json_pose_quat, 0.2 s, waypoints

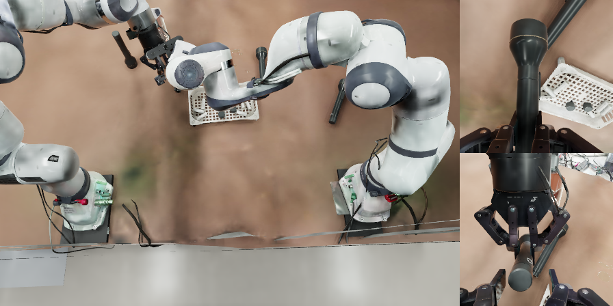R 366 178 234, 56 30 -78, 50 -87 2, 54. L 406 210 177, -45 -27 -85, 52 -86 0, 21. Camera -232 -19 1112, 31 0 -95, -3 -100 -1
{"right": {"position": [0.366, 0.178, 0.234], "rotation": [0.075, -0.909, -0.247, -0.326], "gripper": 0.054}, "left": {"position": [0.406, 0.210, 0.177], "rotation": [0.073, 0.928, 0.257, -0.261], "gripper": 0.021}}

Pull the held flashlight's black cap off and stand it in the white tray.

{"right": {"position": [0.366, 0.187, 0.233], "rotation": [0.088, -0.907, -0.250, -0.326]}, "left": {"gripper": 0.000}}
